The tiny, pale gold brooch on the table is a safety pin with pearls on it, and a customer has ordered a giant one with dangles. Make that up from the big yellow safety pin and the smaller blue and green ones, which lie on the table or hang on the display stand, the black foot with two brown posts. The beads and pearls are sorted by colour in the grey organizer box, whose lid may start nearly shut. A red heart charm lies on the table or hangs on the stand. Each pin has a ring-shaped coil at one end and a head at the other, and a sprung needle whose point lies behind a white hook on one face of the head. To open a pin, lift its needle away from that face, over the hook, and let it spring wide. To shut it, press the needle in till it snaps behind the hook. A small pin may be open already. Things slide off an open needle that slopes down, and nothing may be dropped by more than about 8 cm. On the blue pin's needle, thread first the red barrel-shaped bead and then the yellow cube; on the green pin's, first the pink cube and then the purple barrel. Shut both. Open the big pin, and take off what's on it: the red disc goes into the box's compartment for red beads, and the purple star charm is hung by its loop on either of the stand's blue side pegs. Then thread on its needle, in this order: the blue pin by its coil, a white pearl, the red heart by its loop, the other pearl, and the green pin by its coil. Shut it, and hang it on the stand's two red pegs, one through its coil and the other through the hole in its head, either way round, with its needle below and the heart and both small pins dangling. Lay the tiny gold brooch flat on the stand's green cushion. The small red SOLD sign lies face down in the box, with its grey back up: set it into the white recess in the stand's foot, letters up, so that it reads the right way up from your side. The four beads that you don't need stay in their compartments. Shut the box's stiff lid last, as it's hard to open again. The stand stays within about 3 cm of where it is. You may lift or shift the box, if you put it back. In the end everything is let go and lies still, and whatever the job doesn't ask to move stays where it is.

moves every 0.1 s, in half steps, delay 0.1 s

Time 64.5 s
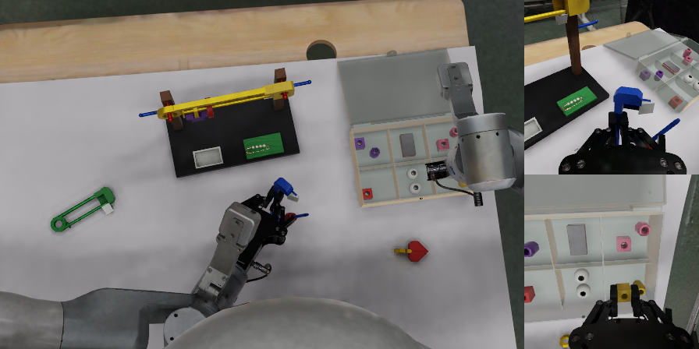C580 R571776301509599511599490512015e625684249 L506769293546535581588491454005e406709242

R475434510503504506490 L509498511504500496496
R459456504507510513490 L509500511506500499496
R438472496508516521490e504486504 L509498513506498499496
R447484491504514519490e502486504 L509498509
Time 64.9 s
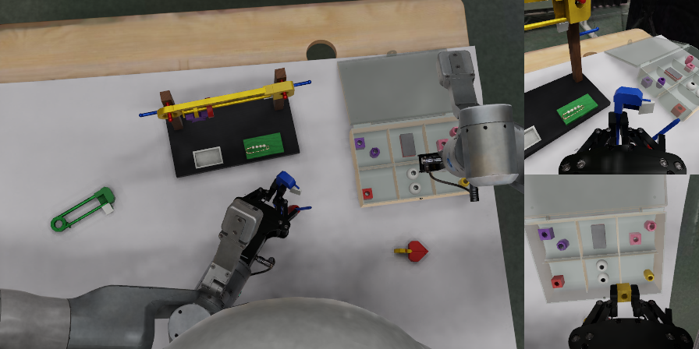C580 R563766301502599513600497505015e626681249 L507769296546532583589492454005e408711243

R450482493504512517490 L509498511506498499496
R439480492504516520490 L509498513506498497496
R447484491504512519490 L507500509504500496496
R445486488504512519490 L507498511504500498496
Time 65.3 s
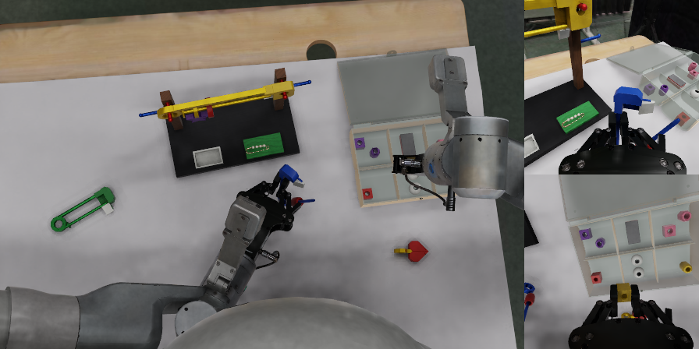C580 R552763300490598516599511494015e626680250 L509769298545528585589492455005e410712243

R435484487504516520490 L509498513506498499496
R445486488502514516490 L509498511506498499496
R443486488504512519490 L509500509504500498496
R439484488504514520490 L509498511504500498496
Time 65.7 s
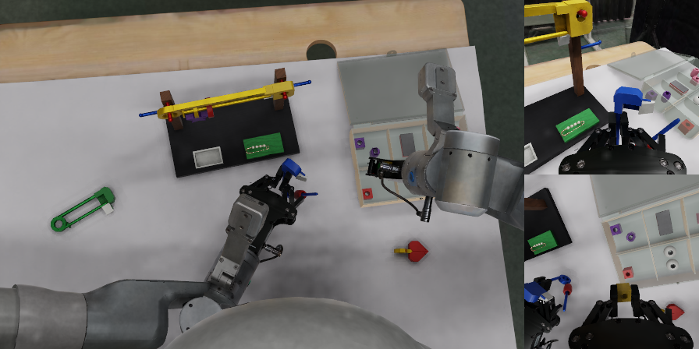C580 R541760298480596521596523484015e625682250 L509769301544524586590493456005e412713244

R445486486502512518490 L509498511506498499496
R453488489503510514490 L507498509
R461490492503508512490 L508500505502500498496
R467492493503506510490 L506498505502500496496
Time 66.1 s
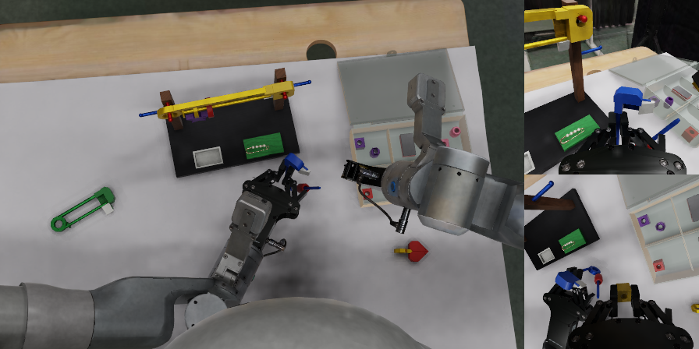C580 R531758296471592525591535476015e624684250 L510768303543521588590494457005e414714244

R474494495501506508490 L506498505
R478496496501504506490 L506500503502500500496
R482496496501502506490e497518492 L506500503
R486496497e497518490 L504500500502500498496
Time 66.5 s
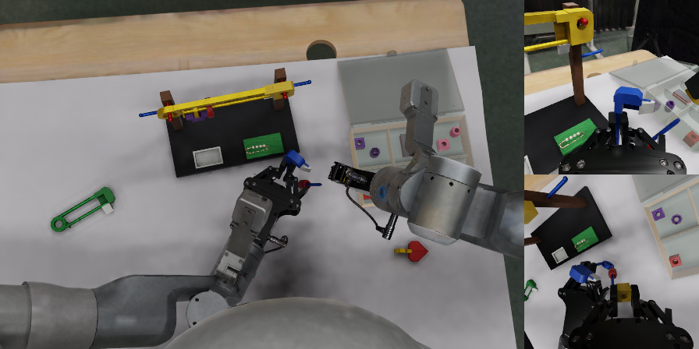C580 R527757295468591528588540473015e623686250 L511768304543520588590494457005e415715244

R488502497500502504490 L506498505504500498496
R490506501 L507500509
R492508501 L507498511504498498496
R494508501 L505498507
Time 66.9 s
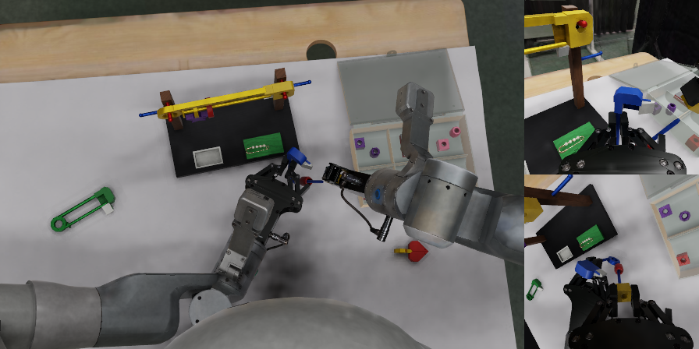C580 R525757295466590528587541472015e622689249 L511768306543517589590495457005e416715244

R496504500 L506500501
hold
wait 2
R494504499
R492510499498498502490
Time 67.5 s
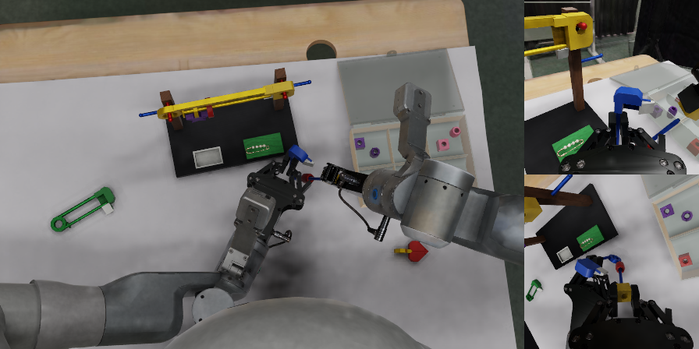C580 R524758295466590528587542472015e622690250 L512768306542516589591494458005e417716244

R492512499
R496510502
R494510499
R496510500
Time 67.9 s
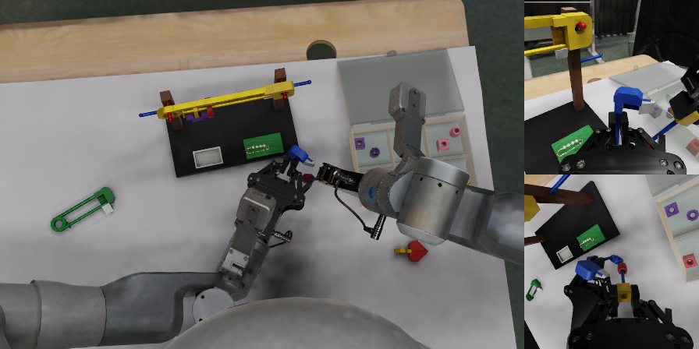C580 R523760296465590527586542472015e621691250 L512768306542516589591494458005e417716244

R496510500e493518493
R496510502e493520493
R496506500
hold
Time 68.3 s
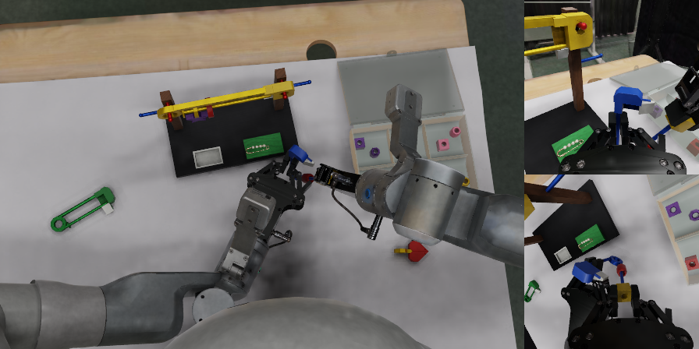C580 R522762296465590527586542472015e620694250 L512768306542516589591494458005e417716244

hold
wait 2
R498504502
R496508504
R494512501
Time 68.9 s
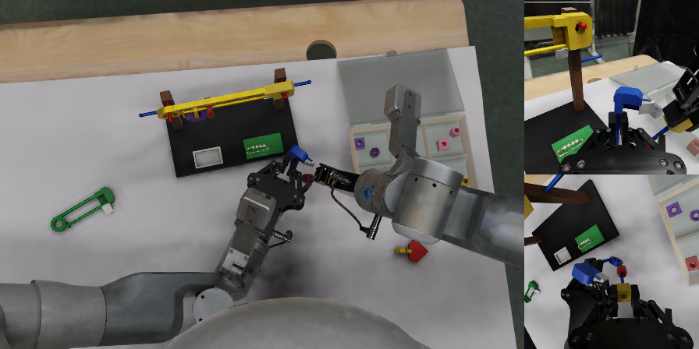C580 R522762296465590527586542472015e619694250 L512768306542516589591494458005e417716244

R494512501
R496512502
R496508500500502498514
R498504500500502498509
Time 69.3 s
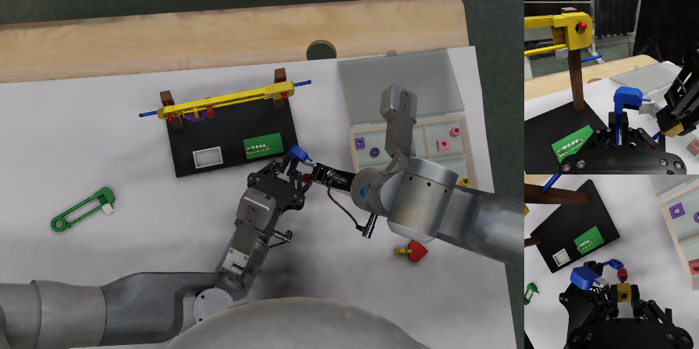C580 R521765296466590527587542472016e618695250 L512768306542516589591494458005e417716244

R498500500500500500507
hold
hold
hold
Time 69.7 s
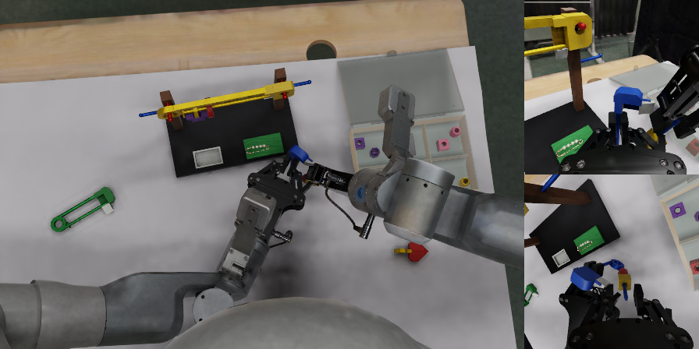C580 R520765296466590527587541472024e618695250 L512768306543516589590494458005e417716244

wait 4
R511474491
R522446484
R519456492 L485498492491506509496
R514482501 L468498483480514520496
R510496501 L455492483476516524496
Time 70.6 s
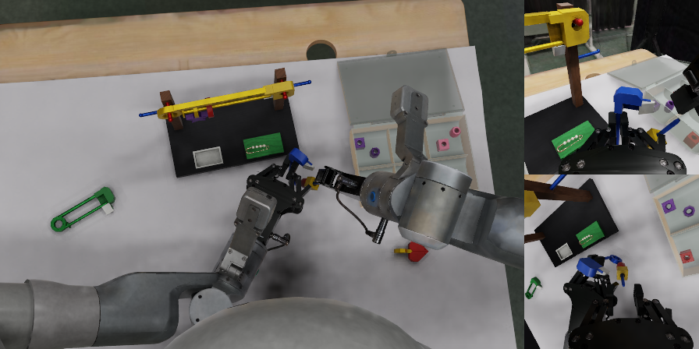C580 R524758294466590527587541472024e621692249 L511769304545523586589496455005e414713245

R508498501 L455488485476514524496
R506498499 L457488486476514524496
R508496499 L457488486478516524496
R508496499 L457488488478516524496
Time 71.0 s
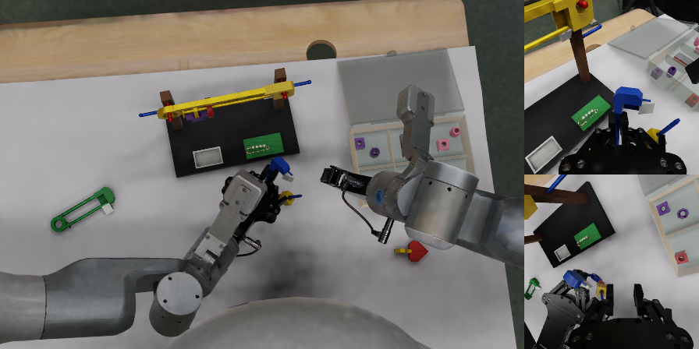C580 R525758294466590527587541472024e622690248 L503768300548547574583502445005e402701246

R508498499e505504486 L457488488477514526496
R508498497e504506484 L459488488477514526496
R508500497 L461486488478514524496
R508498499 L461488490480514524496
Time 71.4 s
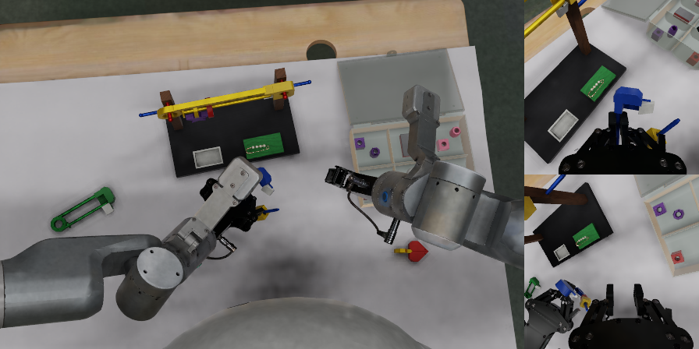C580 R527757294466590527587541472024e623690246 L495768295545569557576505435005e395689247

R508498499 L463490488480514524496
R508498499 L465494486479514526496
R508498497 L465496486479514526496
R508496499 L472502483481512526496
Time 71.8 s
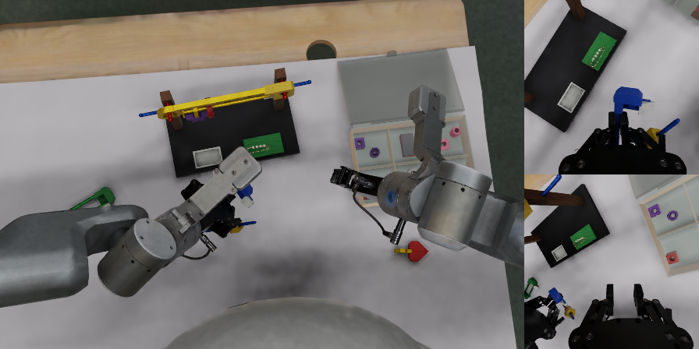C580 R529757294466590527587541472024e625689244 L487769290535585539567506426005e393682250

R508496499 L474506481481512528496
R508498499 L478516476483512530496
R508498497 L482522476485512533496
R508498497e503504486 L489534467487512533496
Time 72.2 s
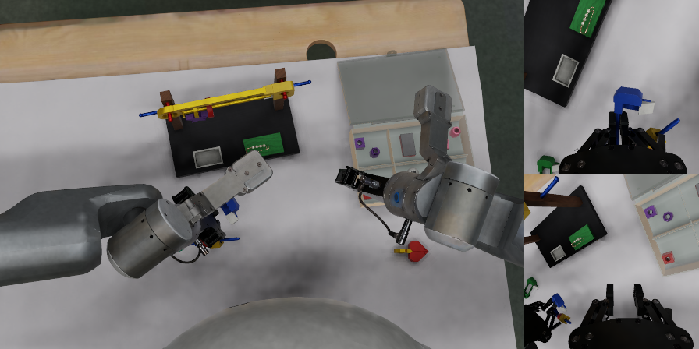C580 R530757294466590527587541472024e626688243 L481772284518596524559509420005e397679256

R508498499e503506486 L493540467489512533496
R504500498 L499528474492508519496
R504498498 L500526482494506516496
R504498498 L494530481494504518496e547498533
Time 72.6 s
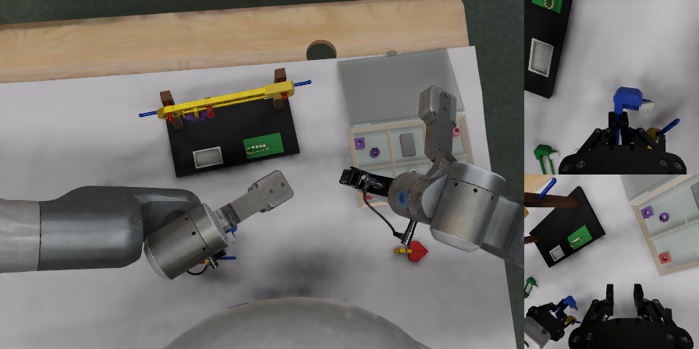C580 R532756294466590527587541472024e626688241 L479778279501599516552514415005e407682264

R504500498 L498530478494504518496e551492535
R502500498 L495518491499504512496
R502498498 L498516498499502506496
R502498498 L498518500
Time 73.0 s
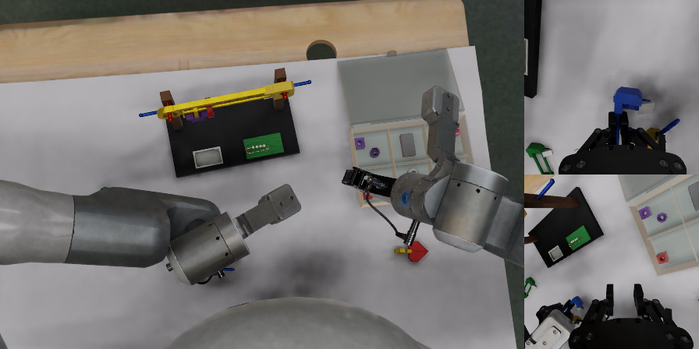C580 R533756293466590527587541472024e627687241 L479783275492599513548516414005e414682269

R502498498 L498518500e515494510
R502498498 L498516498e515490512
Re499508490 L498512504
R502498500e499510490 L498512502
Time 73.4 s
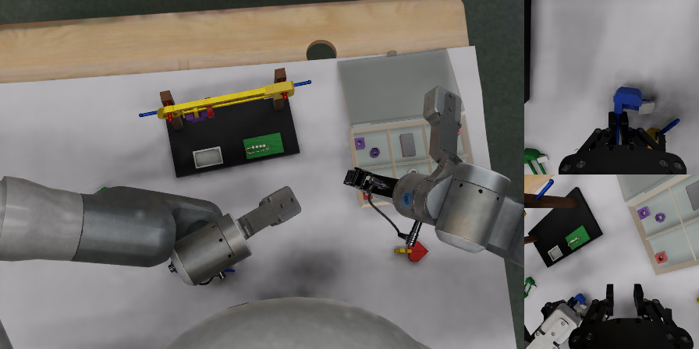C580 R533756293466590527587541472024e627687240 L479786275491599513548516414005e417682270

R502500498 L498508500500500502514
R506500497 L498504500498500502507
R506500499 L498500500498500500505
hold
